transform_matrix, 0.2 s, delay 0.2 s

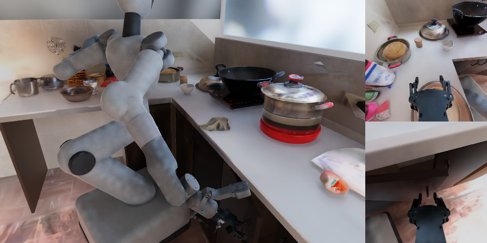R -34 -716 -136, 60 -43 -67, -58 -81 0, 40. L 254 445 191, 76 -26 -60, -34 -94 -2, 70. Camera -516 -1011 501, 57 71 -42, 78 -63 0
right matrix: 0.548 -0.581 0.603 -0.034 -0.395 -0.814 -0.426 -0.716 0.738 -0.004 -0.675 -0.136; gripper: 0.040
left matrix: 0.555 -0.343 0.758 0.254 -0.220 -0.939 -0.264 0.445 0.802 -0.021 -0.596 0.191; gripper: 0.070

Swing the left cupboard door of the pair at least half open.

right matrix: 0.554 -0.582 0.596 -0.031 -0.395 -0.813 -0.427 -0.717 0.733 0.000 -0.680 -0.139; gripper: 0.000
